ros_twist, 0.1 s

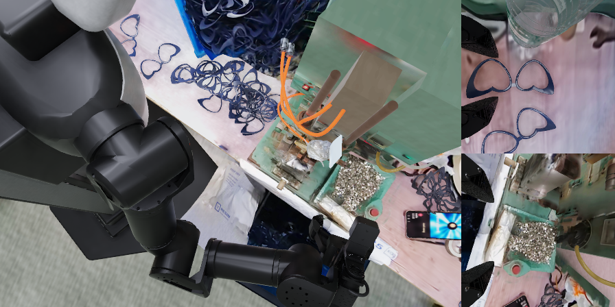R 271 -545 136, 50 28 -82, 49 -87 0, 92. L 127 354 10, 37 -1 -93, 21 -97 9, 64. Camera 44 -390 1204, 12 14 -98, 77 -64 0

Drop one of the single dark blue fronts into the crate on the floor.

right_twist: {linear: {x: 0.000, y: 0.000, z: 0.000}, angular: {x: 0.00, y: 0.00, z: 0.00}}
right_gripper: {position: 0.092}
left_twist: {linear: {x: -0.018, y: -0.018, z: 0.115}, angular: {x: 0.00, y: 0.00, z: 0.00}}
left_gripper: {position: 0.050}
